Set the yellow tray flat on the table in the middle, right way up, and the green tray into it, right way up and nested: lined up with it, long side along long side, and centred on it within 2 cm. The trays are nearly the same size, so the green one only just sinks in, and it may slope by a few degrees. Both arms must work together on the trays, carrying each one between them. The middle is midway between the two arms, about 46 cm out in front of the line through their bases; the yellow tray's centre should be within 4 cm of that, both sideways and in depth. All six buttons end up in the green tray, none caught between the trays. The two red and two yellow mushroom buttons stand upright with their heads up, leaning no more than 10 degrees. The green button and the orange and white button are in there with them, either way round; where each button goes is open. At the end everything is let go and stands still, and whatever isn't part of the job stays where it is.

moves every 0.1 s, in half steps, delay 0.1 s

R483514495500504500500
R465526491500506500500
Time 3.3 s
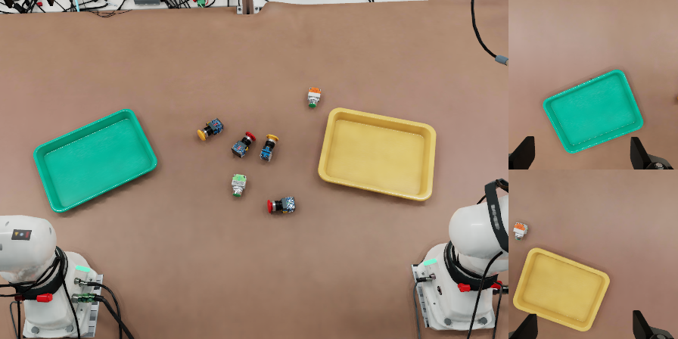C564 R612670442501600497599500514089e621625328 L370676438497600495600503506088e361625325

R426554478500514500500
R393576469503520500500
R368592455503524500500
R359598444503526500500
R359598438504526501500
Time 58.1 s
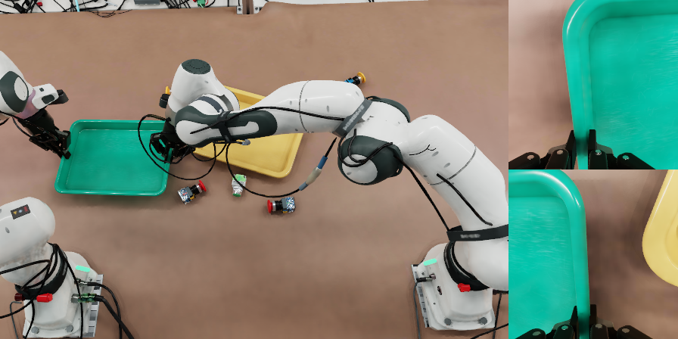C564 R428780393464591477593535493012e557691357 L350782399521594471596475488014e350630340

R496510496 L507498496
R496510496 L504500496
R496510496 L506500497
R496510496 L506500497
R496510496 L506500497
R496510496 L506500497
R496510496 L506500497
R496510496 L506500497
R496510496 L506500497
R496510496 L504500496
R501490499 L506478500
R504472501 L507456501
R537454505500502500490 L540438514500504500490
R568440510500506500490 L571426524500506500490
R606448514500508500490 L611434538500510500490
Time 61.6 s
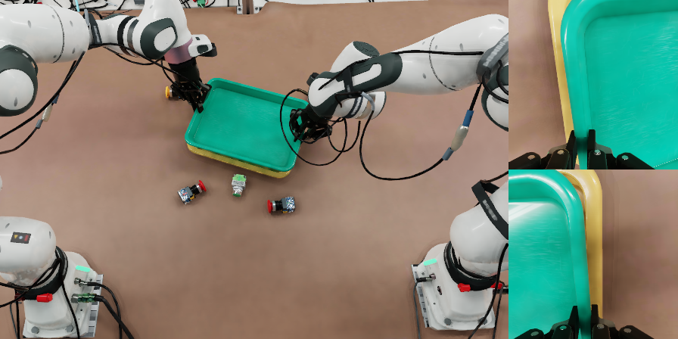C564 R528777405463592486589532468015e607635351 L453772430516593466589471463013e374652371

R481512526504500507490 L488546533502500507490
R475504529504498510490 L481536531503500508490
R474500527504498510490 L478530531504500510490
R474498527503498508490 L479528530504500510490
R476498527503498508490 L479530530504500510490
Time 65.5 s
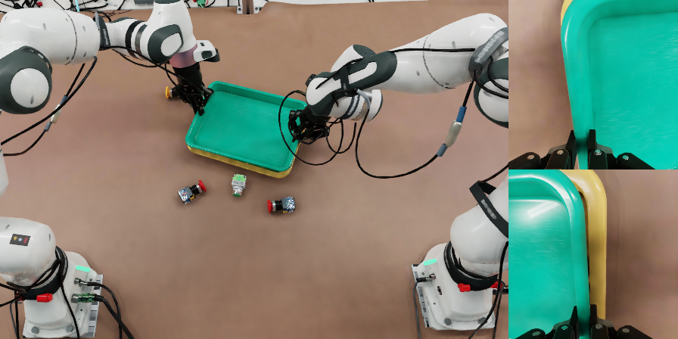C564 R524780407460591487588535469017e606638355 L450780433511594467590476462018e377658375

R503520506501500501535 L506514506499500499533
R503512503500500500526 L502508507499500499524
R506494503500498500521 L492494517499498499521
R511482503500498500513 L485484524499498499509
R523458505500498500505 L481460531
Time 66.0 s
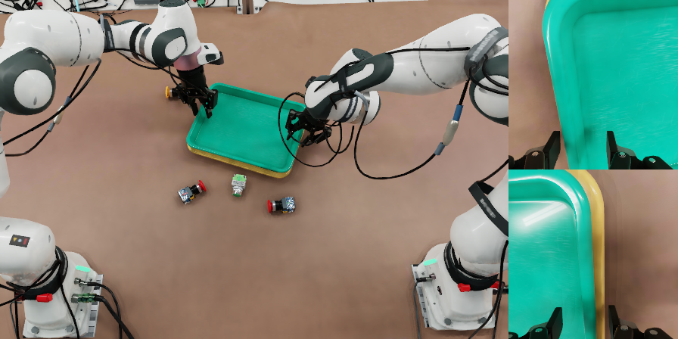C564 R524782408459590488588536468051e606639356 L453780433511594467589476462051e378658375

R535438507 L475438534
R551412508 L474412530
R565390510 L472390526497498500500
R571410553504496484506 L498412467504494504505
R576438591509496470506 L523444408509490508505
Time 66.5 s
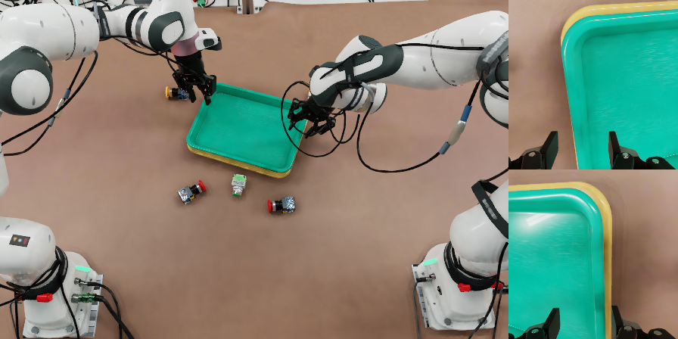C564 R529768415461591489589535470055e608636352 L454767438511595471590478463053e379654370

R574476628512498456515 L543478352511486511510
R563504650511500452510 L550502325516484513505
R552522659509500450518 L546510318520484514510
R545534663508500452509 L536508323523484514505
R537538639506502459512 L529506333526482514511
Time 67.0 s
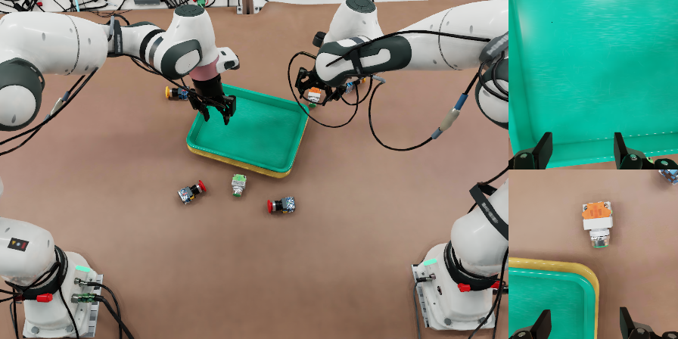C564 R538765438485599498595514473076e606638355 L469768410508598479594486469066e383644359

R534534617505502466500 L526504341526482514506
R531524575502502475500 L525504351526484514511
R529512542501502482500 L529506358527484512506
R529502522500502486500 L520504391523488511507
R531496511500502489500 L510502418518490507500
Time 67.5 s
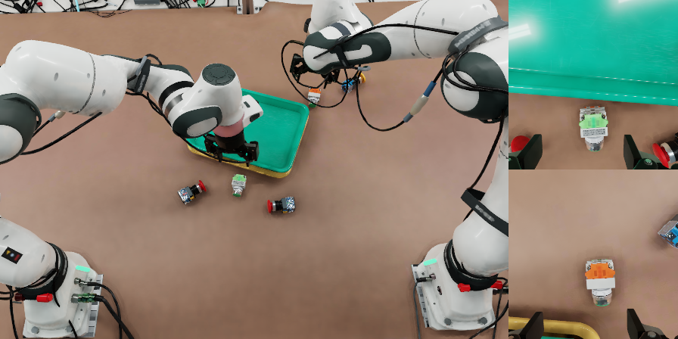C564 R538770452495600500596505474080e601647364 L482770376502600495597497478078e389637344

R534494508500504489500 L491500466511494505500
R533496507500504489500 L477498503509494503500
R528496505500502492500 L469498523507496504500
R517496503 L469498529506498503500
R508498500 L472496523506498503500
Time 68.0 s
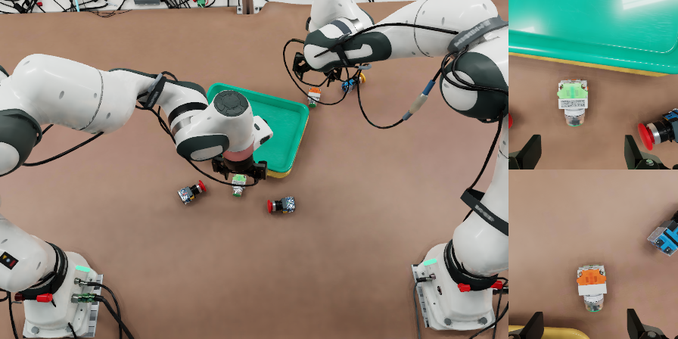C564 R541770453499600500596501473080e601647365 L483770372501600497598498480079e391636341

R504498499 L475496517
L476494513
L482494507
L489496503
L496498501
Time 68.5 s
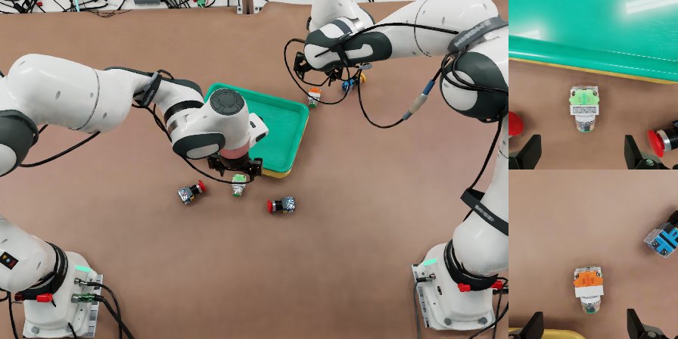C564 R542770453500600500596500473080e601647365 L480770374500600499598500481079e390635340

hold
L501504501
L504504501
L504504501
L503504500
L504504499
L504504499
L504504499
L504504499
L507544510
L510582521
R501540504500496500500 L510610524
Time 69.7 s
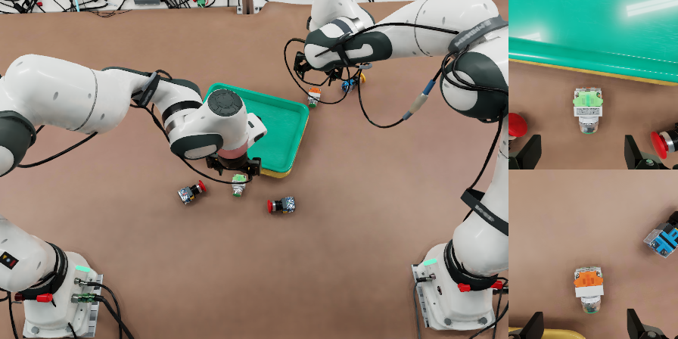C564 R542770453500600500596500473080e601648365 L480772375500600501598500480079e391636342

R502580510500492500500 L512624522
R502608516500492500500 L514602514
R499626521501492501500 L517576508
R496612521501492501500 L520542505
R493588521501494501500 L518518507
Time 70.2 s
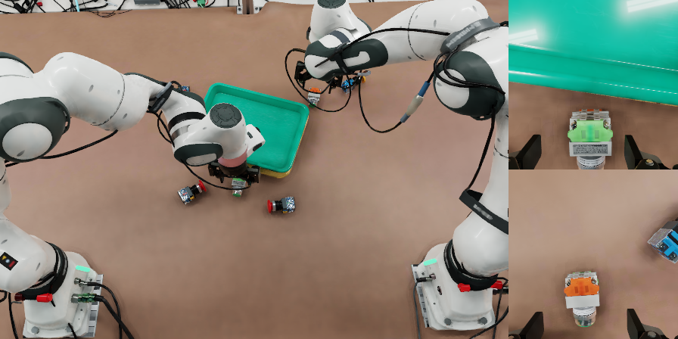C564 R544784452501600499597499475080e600651369 L479791377501600498598499481079e396644351

R489556523503494503500 L514502508
R486532526503494503500 L511498508
R486516526504494501500 L509498508
R488512524504494501500 L506498508
R488512521504494501500 L506500508503500503460
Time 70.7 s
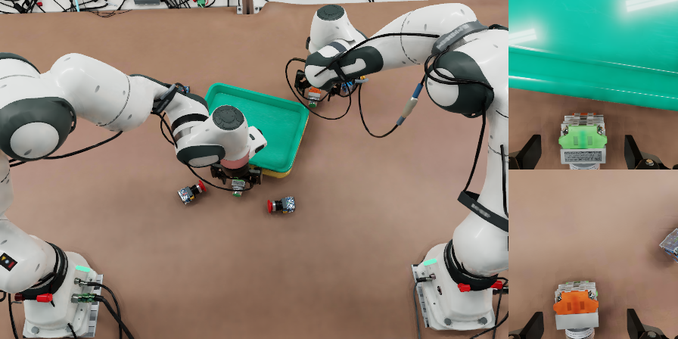C564 R544789452501600499597499475080e599656372 L480791377501600498598499480079e398645351

R489514520 L506502508503500503460
R488516519501496501460 L506502506501500501460
R489518517501496501460 L504502501501500501460
R492516514501498501460 L501502501500498503460
R494512509501498501460 L500502500500498503460
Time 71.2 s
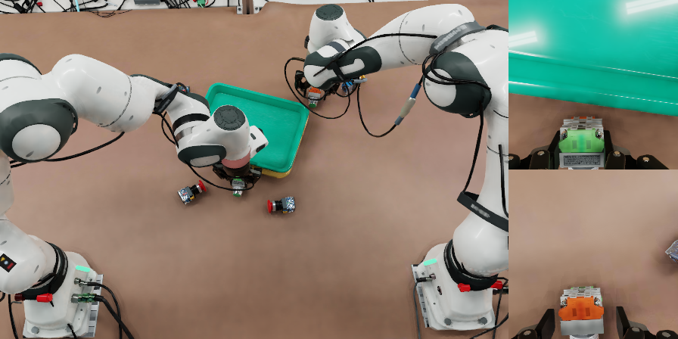C564 R543790454500600500597500477046e598656372 L481791378501600499598499481040e398645351

R497506506500500500460 L500482500500500503460
R497504503500500500461 L500460500499500501460
R497480503500500500461 L496418507
R499456501500500500461 L490378513
R493410493 L475342531499504501490
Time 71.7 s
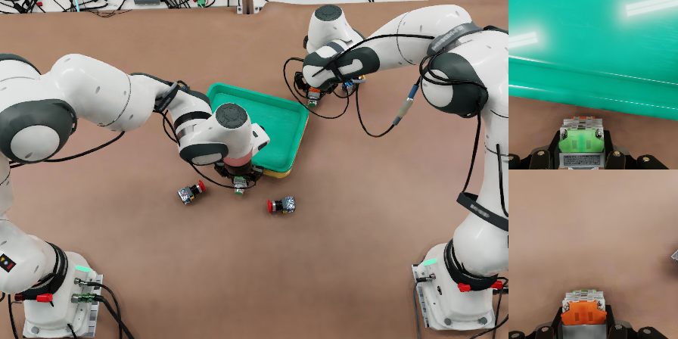C564 R542790456500600501597500477040e598656372 L483786379501600500598499482040e396643349

R488366480 L461322549499508501490
R472330454497504500490 L445344577499512501490
R455310431496506501490 L433376597499514501490
R438344406496510501490 L438428593496512501490
R429388389496514501490 L447466583492512500490
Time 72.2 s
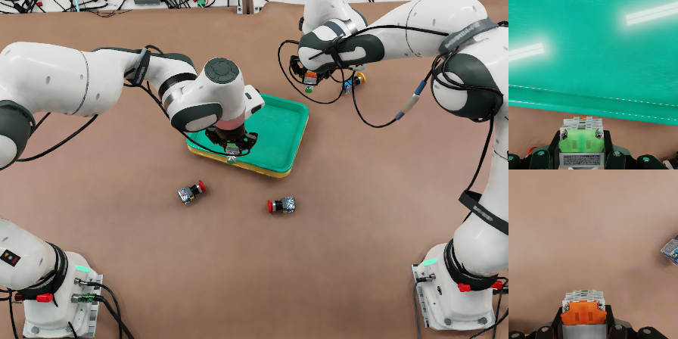C564 R535765454500600502598501478040e598649365 L476760396500600504597501477040e387635343

R426448381494516500490 L452500584490512499490
R430490379494516500490 L455518593490514499490
R439524388493516499490 L463536587490514499490
R446540400494516500490 L471550578490512499490
R459562421497516500490 L482570558490510499490
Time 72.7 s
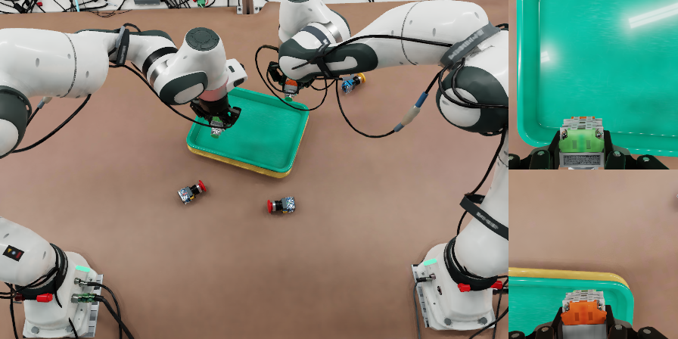C564 R519762436501600501596500473040e594644358 L466762413499600502596501471040e384637348

R468580438499514501490 L492586545493510499490
R487584459499510501490 L500584528497510497490
R500580477500508500490 L506574517497508497490
R510564490501508499490 L507556510497506497490
R513548496501508499490 L507542507
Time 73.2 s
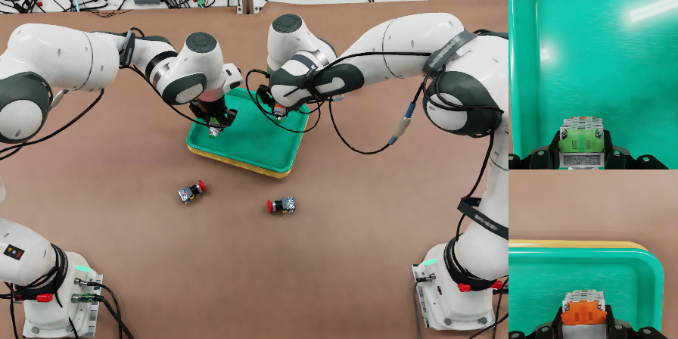C564 R514778429499600499595500470040e590648360 L464778418499600499595501469040e387644357

R511524494501508499490 L507522507
R510506493501506499490 L507508507
R508494491503506497490 L506498506
R508490491503506497490 L506496506
R507490490501506499490 L506496506
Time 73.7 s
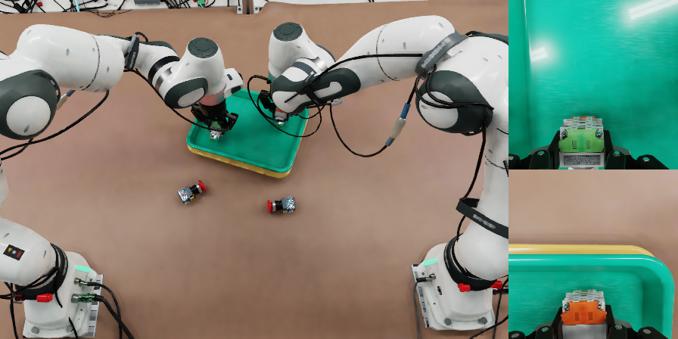C564 R514781430499600499595500470040e589650362 L465780418499600498595500469040e388646359

R508490491501506499490 L503496506
R508490491 L501498504
R508490491
R508490491
R508492491
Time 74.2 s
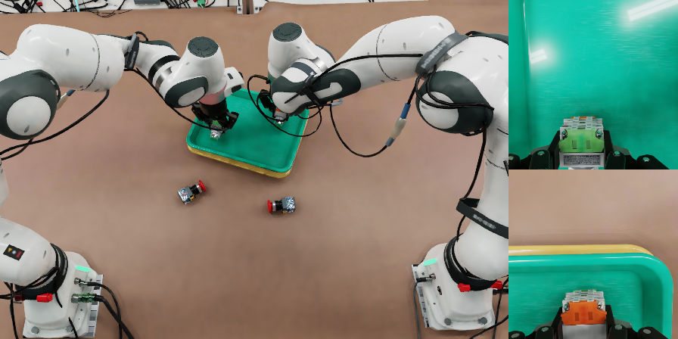C564 R515780429500600500594500467040e589650361 L465780419500600499595500467040e388646359

R507494493
R504498496
hold
hold
R499504501
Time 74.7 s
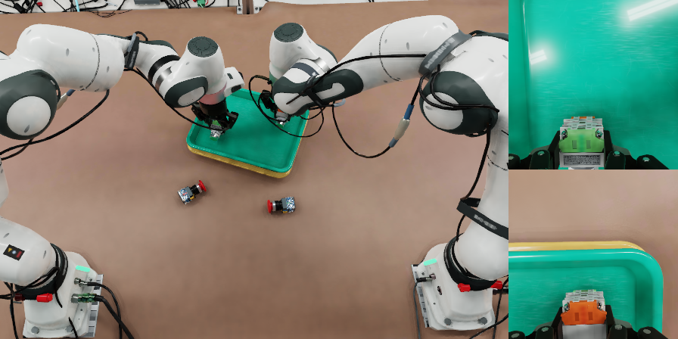C564 R515779428500600500595500467040e590649360 L465780419500600499594500467040e388646360

R497502503
R497502503
R497502503
R497502503
R497502503
R497502503
R499502501
R497514503 L499506499
R496524504 L499514499
R496524504 L499514499
R497522506 L499512499
R497516506500500500523 L499510499501500499522
R499512507500500500523 L499506499503500500522
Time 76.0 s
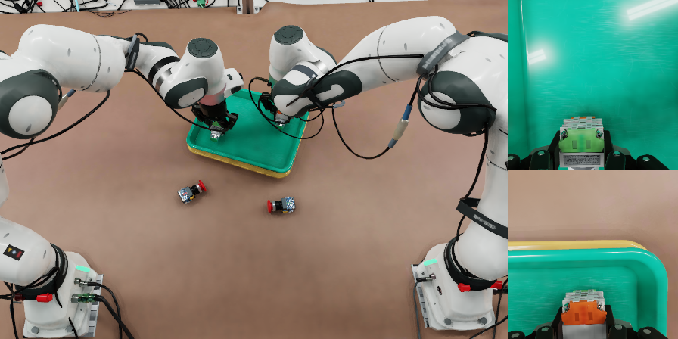C564 R515782428500600500595500467043e589649361 L465781419500600499595499467043e388647360

R499508507500500500523 L497504497503500500522
R499508507500500500516 L496502499501500501514
R499486507 L496482499
R499464507 L494462500
R506434511499502501500 L492432503500502500500
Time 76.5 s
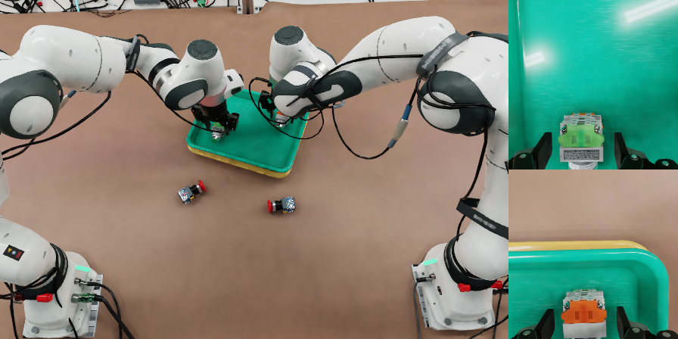C564 R515781429499600500594500467062e590649361 L465781419501600499594499467061e387646359

R516406513497504503500 L489406503501504499500
R566418533486518514500 L451414528500528486500
R607440551476530527500 L416434549501548473500
R597470541479524524500 L410462541498542476500
R619494549475526526507 L395490551504546470507
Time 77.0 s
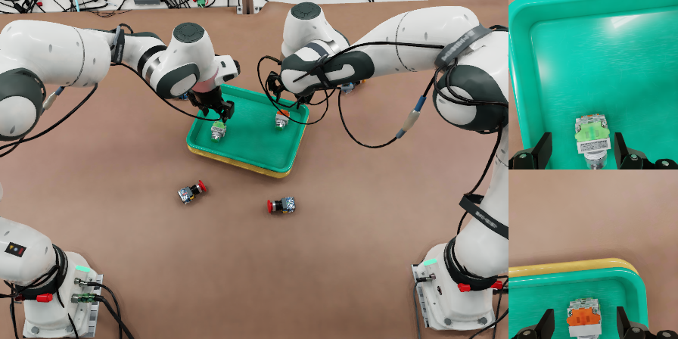C564 R528770440489599495588507453063e598645361 L458770428512599500585490448061e379642357

R574502519480518520507 L423500528504536476507
R580502524475522526507 L427502532507546470506
R547498509480514520500 L445498522505538477500
R571500530475520526500 L434498539512546470500
R547500521479514522500 L448500533511536474500
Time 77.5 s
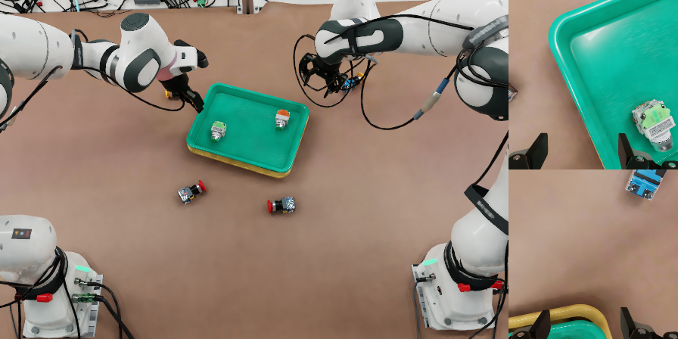C564 R543770446478597487580510440069e608645364 L444771436525597500567483428068e367641360

R571502541474522527500 L436504549514546466500
R542502535479514524500 L452506537510536473500
R563502556472520529506 L436506557518548462507
R584504571465526533506 L420506573525558454507
R606504586458532537509 L407504590535566444509
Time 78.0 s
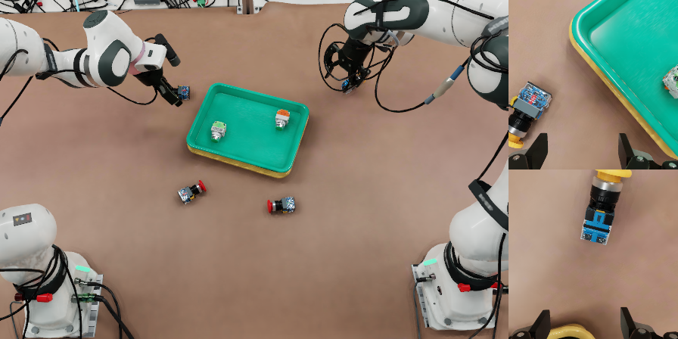C564 R560771452465591478568508427075e617649370 L430773444540592500538483409075e350646364

R624506602455534540500 L397502606539568440500
R603508595461528537505 L418498596535554444500
R573510582469520532500 L446492581528542452500
R522508558481510523500 L487486554518526467500
R485502536490504516500 L512478531508516480500
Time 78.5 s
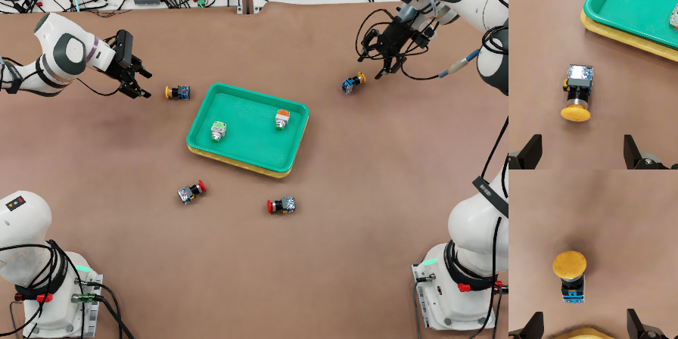C564 R585773466446577467552499414080e629663381 L410777459565576500503498400077e325662369

R466494520495500511500 L524472515504508490500
R463486512496500507500 L518468507501506496500
R468482508497500506500 L510470504
R473484507497500506500 L504474504
R480490506497500506500 L499480504
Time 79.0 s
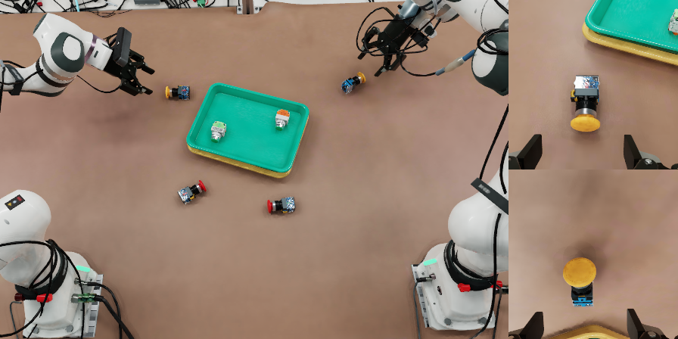C564 R582772468444576466552499415080e630668384 L413775461567574500500500400077e321666370

R490498504 L496488501
R499506504 L493494499
R503508503 L494498494
R504506501 L496498496
L499500496
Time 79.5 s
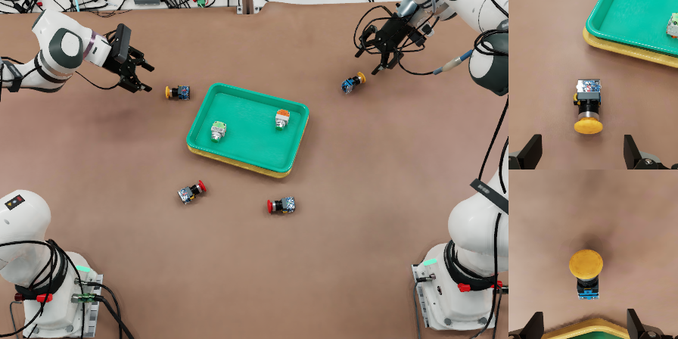C564 R580772468443574465551499414080e630669385 L413774461567574499499500400077e321666370

L500500494
R499496499 L501500496
R500496497 L501502496
R501498496 L501502496
R503498497 L501502496
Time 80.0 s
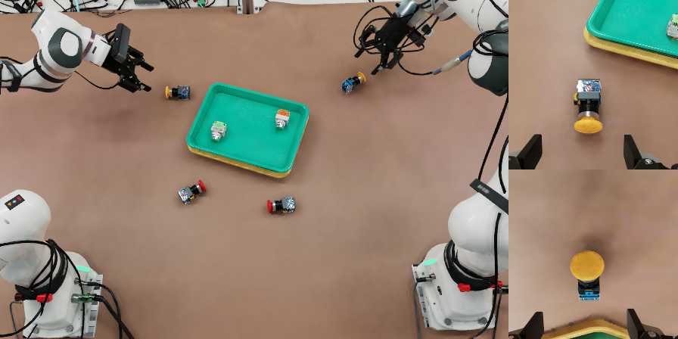C564 R580772469443574465552499414080e630669385 L413773461567574499499499400077e321666370

R503498497
R501496496
R501496496
R501496496
R501496496
R501496496 L548526502501498496500
R501498496 L595552503501498493500
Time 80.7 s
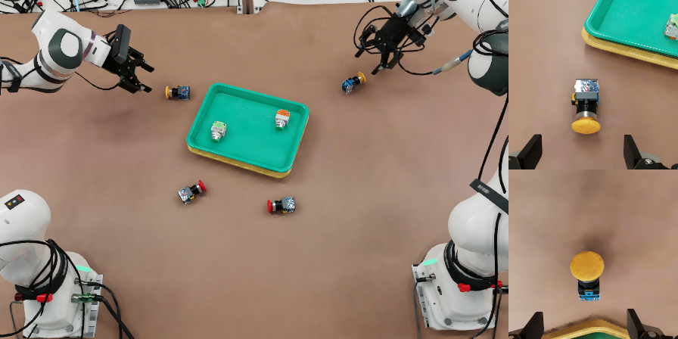C564 R580772469443574465552499414080e629669385 L414774460567574499499499400077e323668372

R501500496 L626574505503498491500
R501500496 L642592509501498490500
R501502496 L616588515501498493500
R501502496 L582576521500496494500
R501502496 L546554528
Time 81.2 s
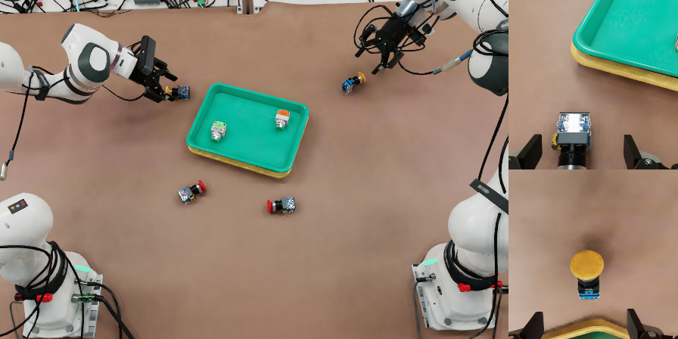C564 R580772468443574465552499414080e629669385 L434785458569572499499500400077e328674378

L522538529
L509524525
L506520523
L509518520
L509518517
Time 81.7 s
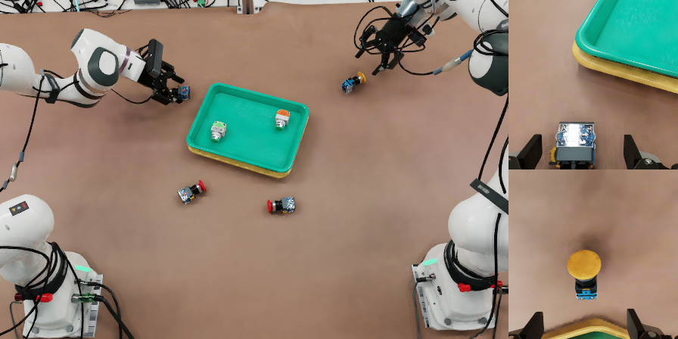C564 R581772468443574464552499415080e629669384 L435787459570572500500500400077e330678381

L512520517501498499460
L512520517501498499460
L513520515501498499460
L511516511500500500460
L507512507500500500460
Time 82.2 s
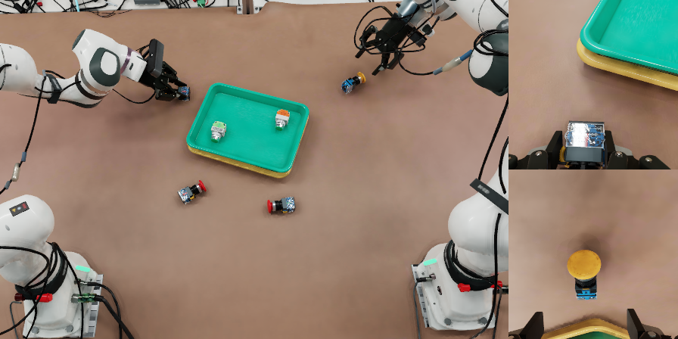C564 R581772468443574464552499415080e629669384 L436788461570571501501500400043e330679381

L504512504500500500460
L503488503500500500460
L501466501
L508428497506504514490
L514392491512510528490
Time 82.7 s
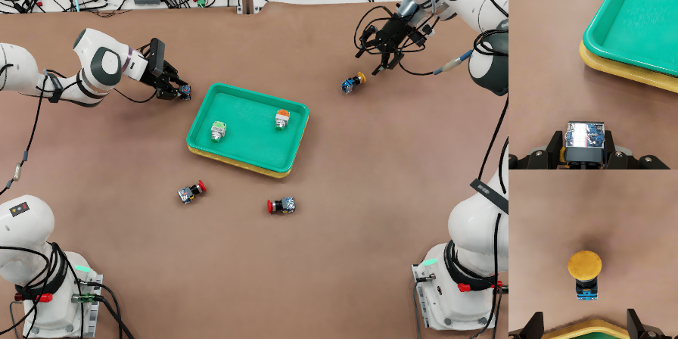C564 R581772468443574465552499415080e629669384 L437787462570571501501501400042e334675381

L524378478522520555490
L528376463528528577490
L543394444538544593490
L550406437549556598490
L552428441549562587490
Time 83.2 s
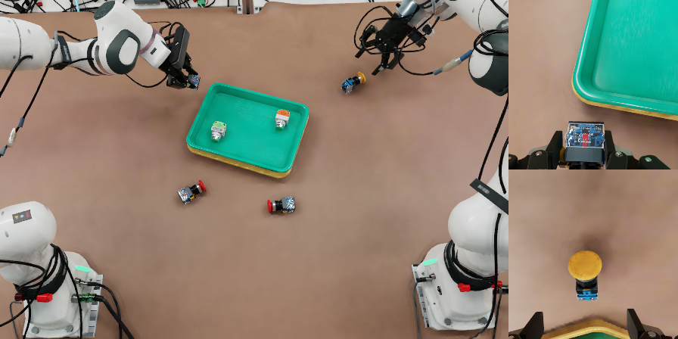C564 R581772468443574465552499415080e629669384 L449770458539592505476516404042e353658375

L547450448543564573490
L549478453541570570490
L553498460539576574490
L553510465542570580490
L558508469546562581490
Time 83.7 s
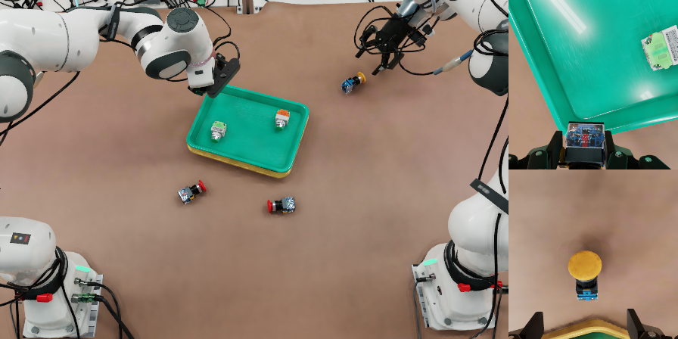C564 R581772468443574465552499414080e630669384 L466766445496595530423516439042e382649364

L548522480546546573490
L537538491542532563490
L513552504527518541490
L495560517513506524490
L479552527504500513490
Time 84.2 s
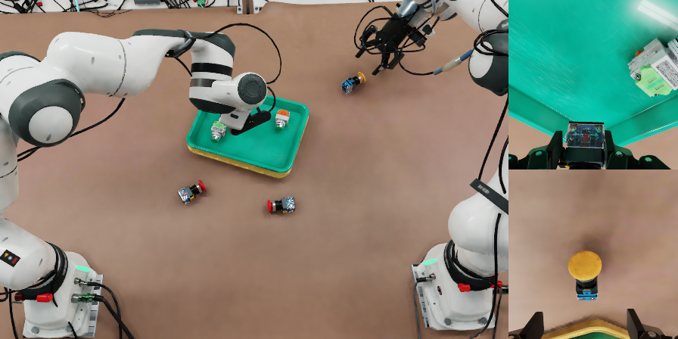C564 R581772468443574465552499414080e630669384 L475775439478582552409502458042e398654361

L472540532502496507490
L475518526500496506490
L483502517
L489492511
L487488510
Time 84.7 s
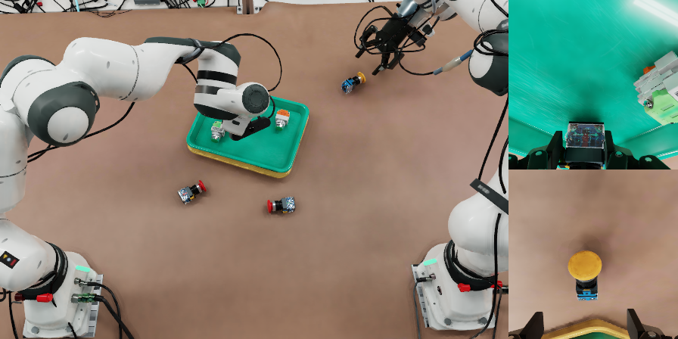C564 R581772468443574465552499414080e630669384 L473780442476582552410501457042e401658363

L486488509
L486490506
L485492504
L489494503
L492494500
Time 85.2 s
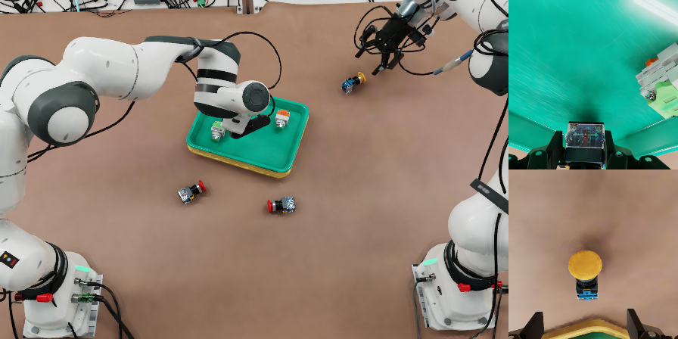C564 R581772468443574465552499414080e630669384 L472779443474581552410500456042e401658363

L496494499
L497496497
L499496496
L499496496
L499498496
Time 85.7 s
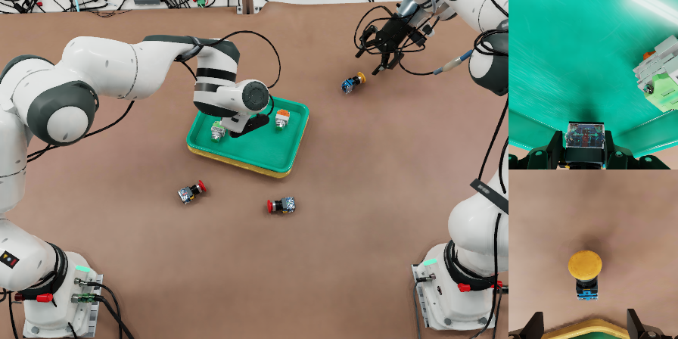C564 R581772468443574465552499414080e630669384 L472778444474581552410500456042e400658363

L498500493
L498502493
L498502493
L497502494
L497502494
L497502494
L499502496
hold
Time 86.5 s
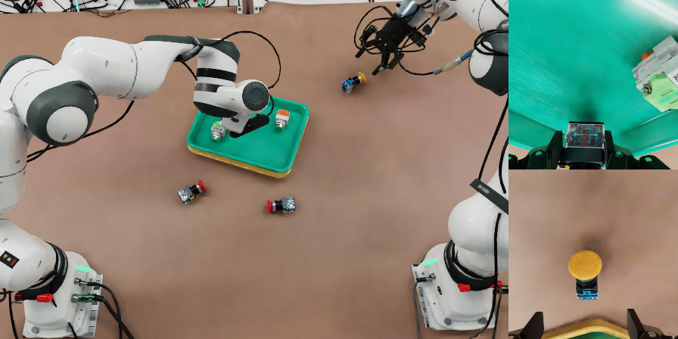C564 R581772468443574465552499414080e630669385 L472778443474581552410499456042e400658363

hold
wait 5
R479536490499500504500 L500514500
R457572481496502510500 L500526500
R443594473495502511500 L500524500
R437602470495500511500 L503522503
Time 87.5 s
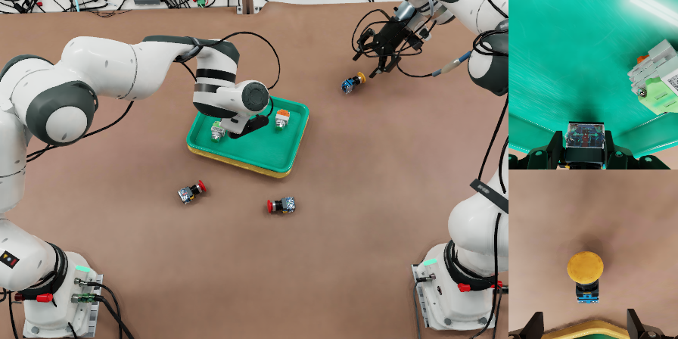C564 R575780465440571464551500414080e629672386 L471779442474582551410498456042e400658363

R449582475497500506500 L504520507503500497537
R459554482 L507518510503500497537
R473526490 L507518510503500497537
R483506495 L509516511503500497528
R492498500 L514500500503500497515
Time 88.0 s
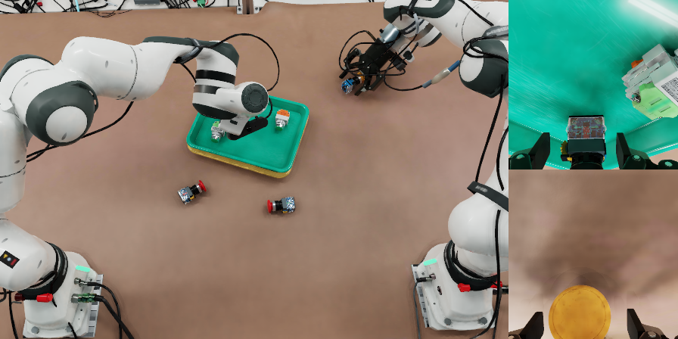C564 R569790462438569463551500414080e628677388 L471780442473582551410498456078e400657363

R497496500 L520482488
R497496500 L528452468
R499496499 L535422450
R497498500501500499460 L533400437
R497498497501500499460 L529388430
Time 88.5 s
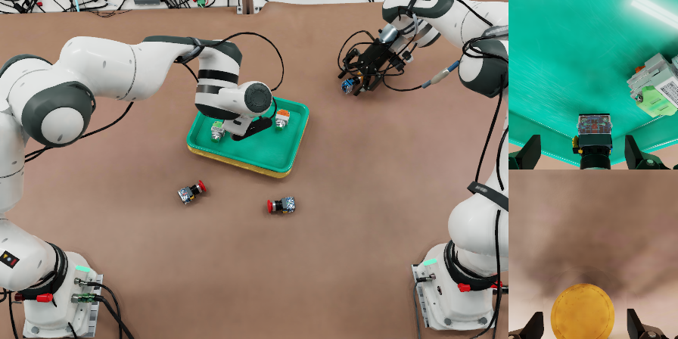C564 R568790462437569463551500414071e628677388 L476771436475582551410500456079e399653359

R499500496500498497460 L491394429500498500500
R501500496500498497460 L454404430496496496500
R503498497500498497460 L397424439489492492500
R506498497500500497461 L354438447484490487500
R506474497499500499468 L331448453483490483500
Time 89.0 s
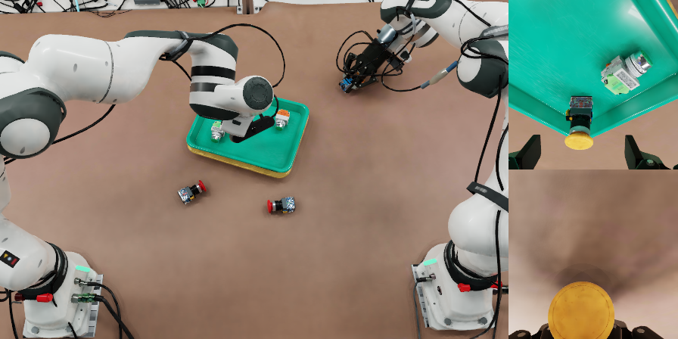C564 R568790462438569463551500414032e627676388 L470756424476585546412501452079e391641348

R506450497500500500468 L320452453483490480500
R483410489511496497468 L321452449483490480500
R462378479523492494490 L325448444484490482500
R419370460545482485490 L331444444487490482500
R386374442562476477490 L335442446488488483500
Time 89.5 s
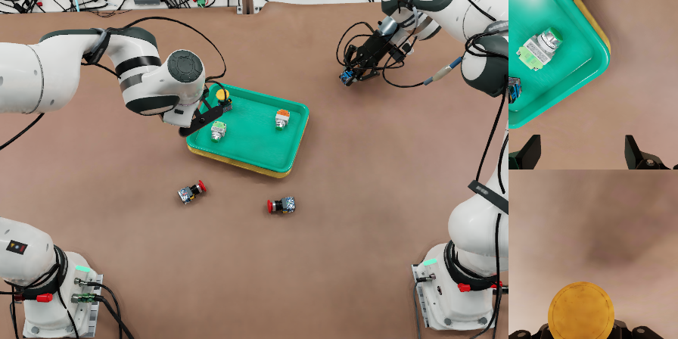C564 R562775464441576472555512417032e622663379 L434749415483594528418502443079e373627324

R357406423577468466490 L341442451490488482500
R347436407584462459490 L347442457490488482500
R349468403588454452490 L379450466493492485500
R352488409587452448490 L408458472496494487500
R353498421581454445490 L454472478497498492500
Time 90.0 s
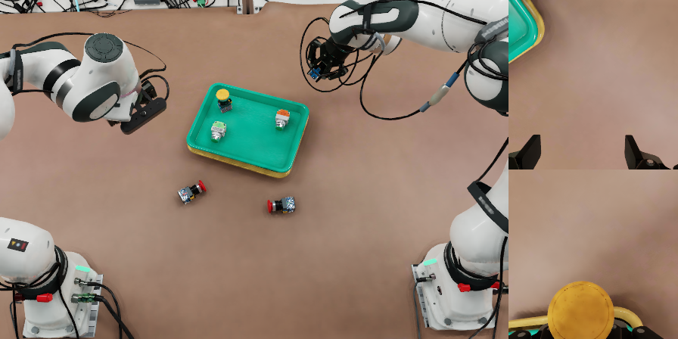C564 R531764450468594509579532448032e605643360 L407742409488597520423504436079e365624303

R397500451556468460490 L488482483
R399500463550472463490 L508488491
R435498490538480473490 L515490496
R419500491543478464490 L514490497
R429502493534482471490 L511490500
